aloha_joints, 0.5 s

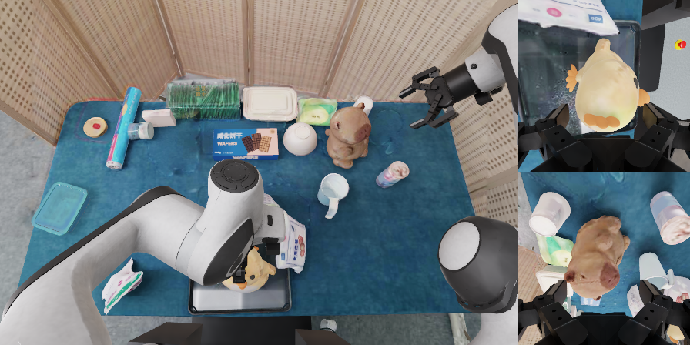R joints -26 49 7 -57 25 87 9, 688 -398 232, -8 57 -82, -98 -20 -4, 85. L joints -31 -11 -3 -147 -11 122 16, 295 22 182, -28 0 -96, -96 -5 28, 85. Camera 251 -15 873, 35 1 -94, 5 -100 1
[-0.534, -0.187, -0.044, -2.569, -0.189, 2.134, 0.278, 1.00, -0.460, 0.852, 0.118, -0.991, 0.433, 1.520, 0.155, 1.00]

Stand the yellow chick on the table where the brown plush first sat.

[-0.543, -0.175, -0.051, -2.597, -0.205, 2.196, 0.288, 0.95, -0.460, 0.852, 0.118, -0.991, 0.433, 1.520, 0.155, 1.00]
